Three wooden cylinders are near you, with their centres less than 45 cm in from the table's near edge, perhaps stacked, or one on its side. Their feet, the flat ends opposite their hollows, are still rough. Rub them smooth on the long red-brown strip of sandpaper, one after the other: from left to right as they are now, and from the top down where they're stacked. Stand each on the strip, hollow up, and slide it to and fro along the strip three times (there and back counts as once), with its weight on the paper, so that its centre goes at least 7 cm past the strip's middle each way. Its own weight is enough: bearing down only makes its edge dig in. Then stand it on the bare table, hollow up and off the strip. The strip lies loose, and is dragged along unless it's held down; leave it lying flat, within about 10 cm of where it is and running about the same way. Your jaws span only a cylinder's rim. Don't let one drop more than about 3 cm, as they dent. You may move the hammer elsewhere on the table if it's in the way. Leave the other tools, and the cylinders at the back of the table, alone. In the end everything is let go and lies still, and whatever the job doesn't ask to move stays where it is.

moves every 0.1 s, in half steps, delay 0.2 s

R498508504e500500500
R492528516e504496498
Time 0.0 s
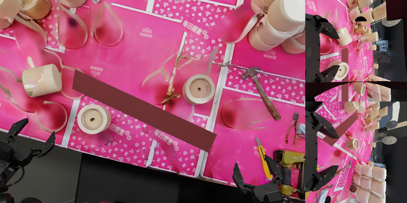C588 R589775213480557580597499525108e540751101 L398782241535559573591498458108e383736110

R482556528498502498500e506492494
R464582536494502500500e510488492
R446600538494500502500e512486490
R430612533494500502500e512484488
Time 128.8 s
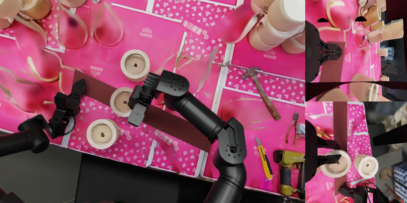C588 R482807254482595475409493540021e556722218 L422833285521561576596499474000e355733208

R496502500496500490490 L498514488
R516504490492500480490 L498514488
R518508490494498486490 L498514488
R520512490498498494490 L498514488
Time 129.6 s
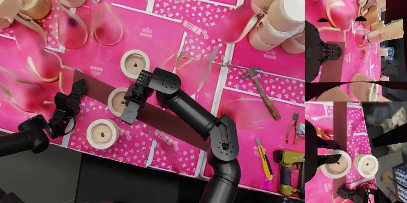C588 R481806254488595472408500540020e553722219 L422833285521561576596499474000e355733208

R548522478498500494490 L498514488
R546520480496500492490 L498514488
R548520480496500492490 L498514488
R552518480496500492490 L498514488
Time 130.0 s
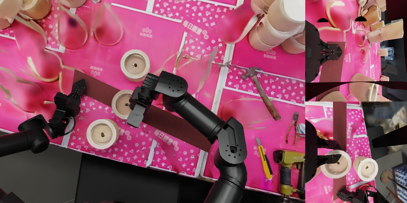C588 R485807252487595472408499540020e558721217 L422833285521561576596499474000e355733208

R554518478498500492490e530490488 L498514488
R554518480498500492490e530490488 L498514488
R556516480498500492490 L498514488
R554516482498502492490 L498514488
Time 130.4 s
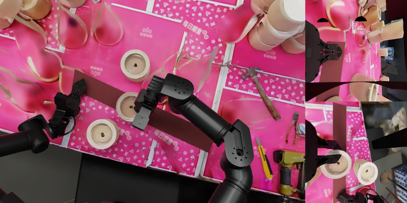C588 R491807249487595472408499540021e563720215 L422833285521561576596499474000e355733208

R548514484498500492490 L498514488
R546512484498500492490 L498514488
R548512484498500494490 L498514488
R550516482498500494490 L498514488
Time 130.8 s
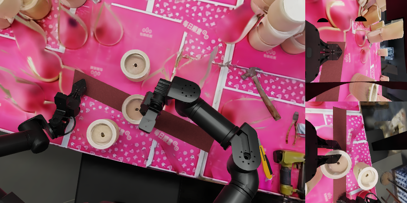C588 R496806247487595472408500540021e567719213 L422833285521561576596499474000e355733208

R548518482498500494490 L498514488
R546518480498500494490 L498514488
R548516480498500494490 L498514488
R548514482498500492490 L498514488
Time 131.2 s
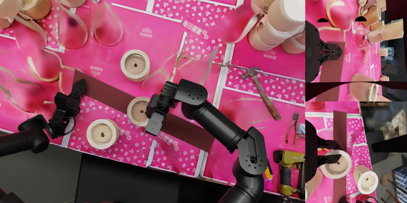C588 R502806245487595472408499540021e571718210 L422833285521561576596499474000e355733208

R548512482498502492490 L498514488
R548512482498500494490 L496514488
R548516482498500494490 L496514488
R546516482498500494490 L498514488
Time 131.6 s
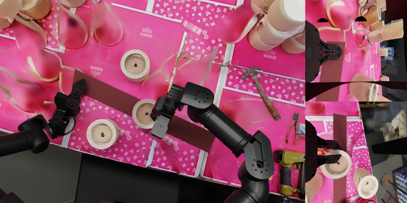C588 R507806242487595472408500540021e575717207 L422833285521561576596499473000e355733208

R548514480498500494490 L498514488
R550516478498500494490 L496514488
R546516480498500494490 L496514488
R544514482496500492490 L496514488
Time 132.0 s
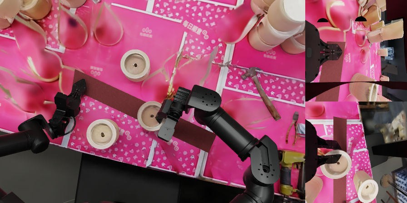C588 R512806240487595472408499540021e579717204 L422833285521561576596499473000e355733208

R548514480496500492490 L498514488
R550514480498500494490 L496514488
R550514480498502494490 L496514488
R548512480498502492490 L496514488
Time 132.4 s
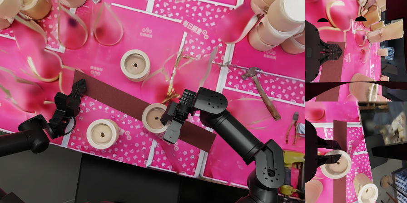C588 R517806238487595472408499540021e582716202 L422833285521561576596499473000e355733208

R548510480498500492490 L496514488
R546510482498500494490 L496514488
R522510492500500502490 L496514488
R498514502504500510490 L496514488
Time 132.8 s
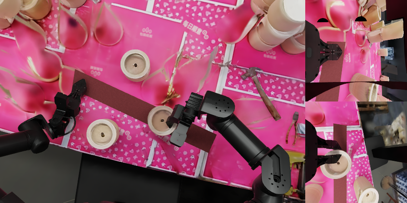C588 R523806236488595472409500540021e585715198 L422833285521561576596499473000e355733208

R488512506506500512490 L496514488
R484510506502502506490 L496514488
R474506510 L496514488
R468504514 L496514488
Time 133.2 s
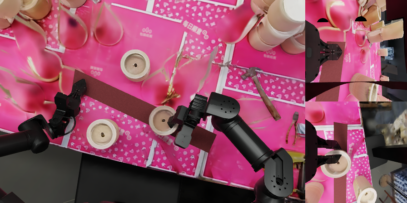C588 R523807236483595474408494539021e586715197 L422833285521561576596499473000e355733208

R470502512 L496514488
R458508518e476510526 L496514488
R454506518e476510526 L496514488
R446508520e472512528 L496514488
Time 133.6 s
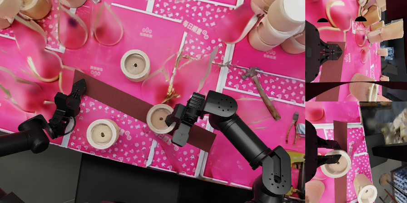C588 R520807238483595474409495540021e584716199 L422833285521561576596499473000e355733208

R448508518 L498514488
R470510508 L498514488
R472510508 L498514488
R470506508 L498514488
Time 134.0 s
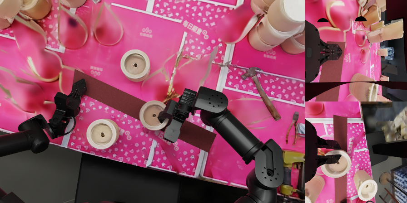C588 R512807241482595474409493540021e580717203 L422833285521561576596499474000e355733208

R460512514e472512522 L498514488
R458510512 L498514488
R474508506 L498514488
R470506508 L498514488
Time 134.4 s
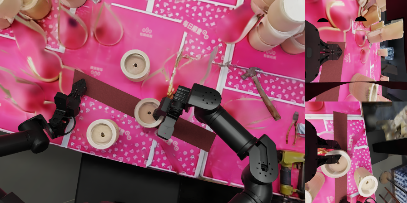C588 R507807244482595475409493540021e577718206 L421833285521561576596499474000e355733208

R470506508 L498514488
R470504510 L498514488
R474504508 L498514488
R476502508 L498514488
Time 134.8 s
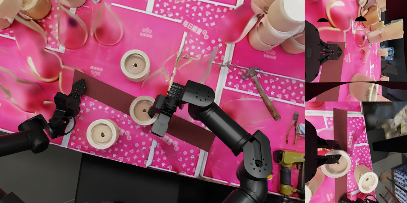C588 R502807246482595474409493540021e573718209 L421833285521561576596499474000e355733208

R474506508 L498514488
R470506510 L498514486
R470504510 L498514486
R470502510 L500514488
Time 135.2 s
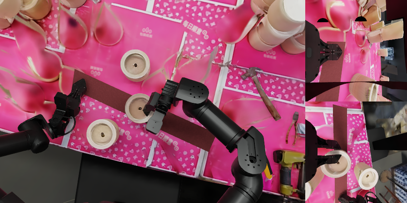C588 R497807248482595474409494540021e569719211 L421833285521561576596499474000e355733208

R476502508 L500514488
R476502510 L498514486
R474504510 L500514486
R472504508 L500514488
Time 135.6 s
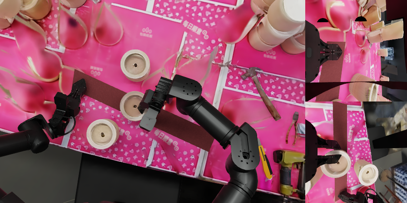C588 R492807251482595474409494540021e564720214 L421833285521561576596499474000e355733208

R474504508 L500514488
R476506506 L500514486
R480506506 L500514486
R482504504 L500514486
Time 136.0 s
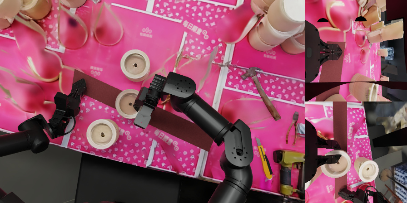C588 R487807253482595474409494540021e560720216 L421833285521561576596500474000e355733208

R484502504 L500514486
R486506502 L500514486
R486506502 L500514486
R486508502 L500514488
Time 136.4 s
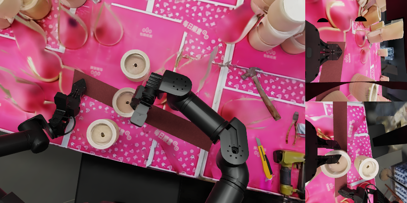C588 R485807254482595474409494540021e558721217 L421833285521561576596500474000e355733208

R486508502 L500514488
R488504502 L500514486
R488508500 L500514486
R488506500 L500514486
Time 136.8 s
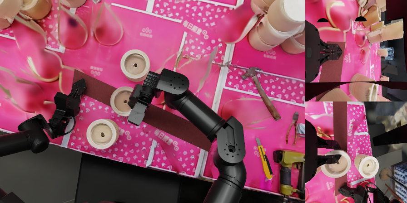C588 R482807255482595474409494540021e556721218 L421833285521561576597500474000e355733208

R488504500 L500514486
R490504500 L500514486
R488508500 L500514486
R488508500 L500514486
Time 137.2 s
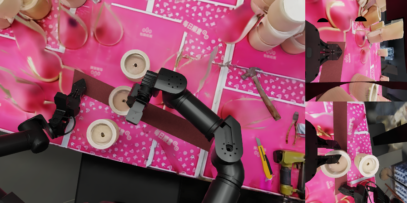C588 R481807256482595474409494540021e554721219 L421833285521561576597500474000e355733208

R488506500 L500514486
R490502502 L500514486
R490502502 L500514486
R494502500 L500514486
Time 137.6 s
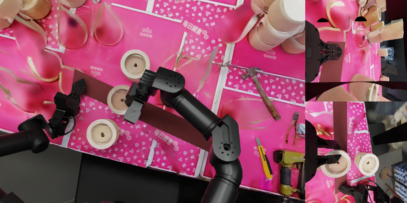C588 R479807257482595474409494540021e553721220 L421833285521561576597500474000e355733208

R496506498 L500514486
R496508496 L500514488
R496508496 L500514488
R500500500 L500514486
L500514486
L500514486
L500514486
L500514486
L500514486
L500514486
L500514486
L500514486
L500514486
L500514486
L500514486
R512500494496500490490 L500514486
R522504488492500480490 L500514486
R530508486496498484490 L500514486
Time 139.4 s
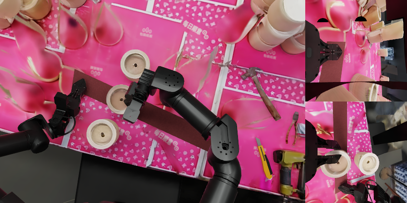C588 R479807257482595474409494541021e552721220 L421833285521561576597500474000e355733208

R534512486500500492490 L500514486
R544512484 L500514486
R548510484498498494490 L500514486
R548510486498498494490 L500514486
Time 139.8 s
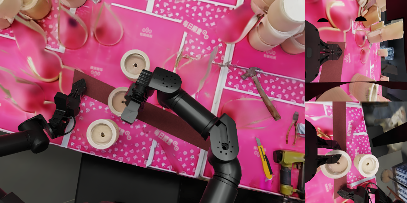C588 R482807254487595472409500541020e553720220 L421833285521561576597500474000e355733208

R548510486500500494490 L500514486
R544514486500500494490 L500514486
R544516486500500494490 L500514488
R548516484498500492490 L498514488
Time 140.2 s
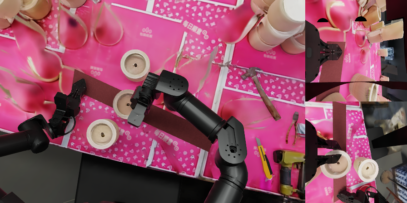C588 R487807252487595472409499541020e558720218 L421833285521561576596499474000e355733208

R552514484498500492490 L498514486
R554512482498500492490 L498514486
R554512482498500492490 L498514488
R552510484500500492490 L498514488
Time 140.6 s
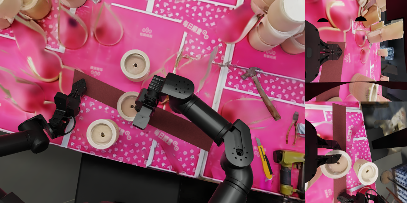C588 R492807249487595472409499541020e563719215 L421833285521561576596499474000e355733208

R546510486500500494490 L498514486
R546510488498500494490 L498514488
R546514486498500494490 L498514488
R546516482498500494490 L498514488
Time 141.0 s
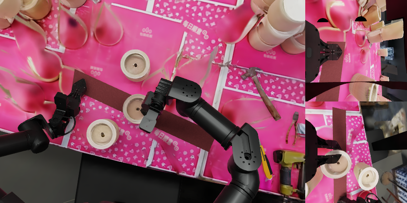C588 R497807247487595472409500541020e568719213 L421833285521561576596499474000e355733208

R548518480500500494490 L498514488
R550518480498500492490 L498514488
R552516480498500492490 L498514488
R550516480498500492490 L498514488
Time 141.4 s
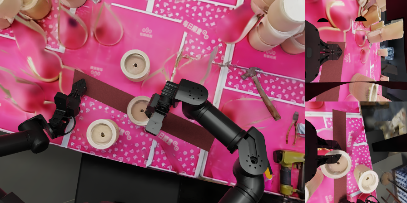C588 R501807246486595472409498541020e571718210 L422833285521561576596499474000e355733208

R552516480498498492490 L498514488
R552516480498498492490 L498514488
R554516480498500490490 L498514488
R554514480498500490490 L498514488
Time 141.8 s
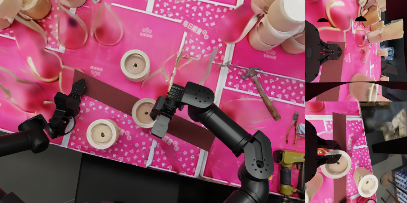C588 R506807243486595472409498540020e575717207 L422833285521561576596499474000e355733208

R556514480498500492490 L498514488
R556512482498500492490 L498514488
R550516482498500492490 L498514488
R548516482498500492490 L498514488
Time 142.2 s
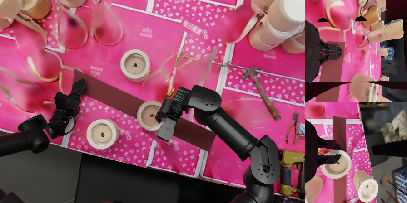C588 R512807240486595472409499541020e579716204 L422833285521561576596499474000e355733208

R550514482498500492490 L498514488
R554512480498500492490 L498514488
R554512480498500492490 L498514488
R552514480498500492490 L498514488
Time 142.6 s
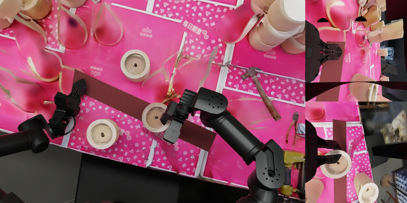C588 R517807238486595472409499541020e582716201 L422833285521561576596499474000e355733208

R550514480498500492490 L498514488
R548512482498500492490 L498514488
R526512492500500500490 L498514488
R506510500504500506490 L498514488
